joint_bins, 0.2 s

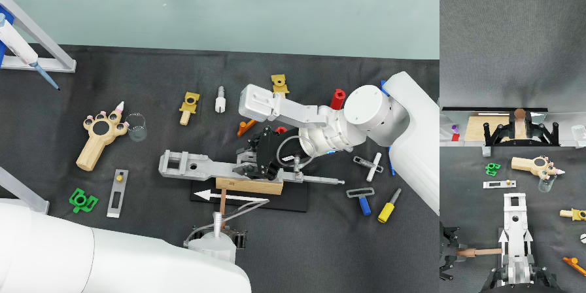R joints 77 15 -100 -47 54 9 55, 539 33 108, 1 71 -70, 100 -3 -2, 27. L joints -89 26 122 -108 37 11 -60, 428 67 52, 49 -1 -87, 1 100 -1, 14. Camera 141 45 955, 45 4 -89, 8 -100 0

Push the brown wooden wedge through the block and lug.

128 128 128 128 128 128 128 48 129 124 128 131 130 127 128 0
